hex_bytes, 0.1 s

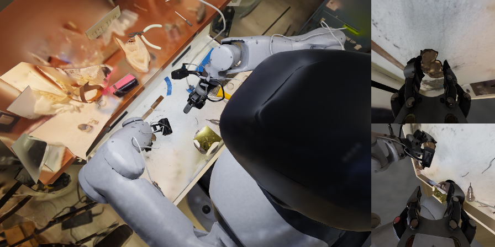R 18 889 219, -48 71 -52, 48 71 52, 67. L -169 1056 109, 0 100 0, 37 0 -93, 47. Camera 1073, 0 98 18, 100 0 0

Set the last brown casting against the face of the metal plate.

8008008008008008007087FD7FD7BE800800800FCA
